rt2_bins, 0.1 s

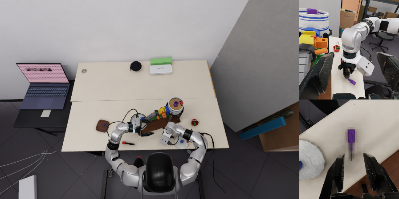R 245 -71 48, -14 10 -99, 49 87 2, 32. L 259 32 246, 5 -99 -10, -99 -7 16, 70. Camera 20 39 1116, 44 0 -90, -2 -100 -1

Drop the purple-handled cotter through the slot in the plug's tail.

0 128 128 125 128 127 128 151 128 128 128 128 128 128 37
